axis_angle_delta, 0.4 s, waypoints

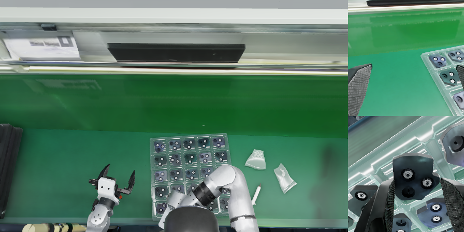R 130 33 21, 0 0 -100, 47 88 0, 40. L 231 221 148, 92 -22 -31, -22 -97 3, 82. Camera 56 31 1057, 37 2 -93, 2 -100 -1

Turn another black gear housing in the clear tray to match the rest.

right position: -0.1 -0.1 -0.3; rotation: -0.53 0.49 -0.69 0.6; gripper: 3.4
left position: 0.0 0.0 0.0
